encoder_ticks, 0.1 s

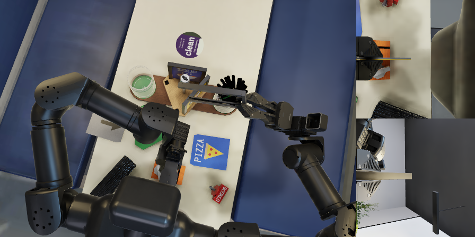R joints -59 -82 81 -110 -110 -35 76, 393 -196 427, 0 87 50, 100 1 -1, 14. L joints -107 20 -101 -125 30 8 -77, 155 -28 178, -35 1 -94, 2 100 0, 4. Camera 166 -68 1259, 17 4 -98, 22 -98 -1
1371,1111,2971,792,793,1654,2915,14,833,2280,904,626,2394,2140,1171,4

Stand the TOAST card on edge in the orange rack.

1371,1111,2971,792,793,1654,2915,0,837,2282,897,629,2387,2137,1174,0
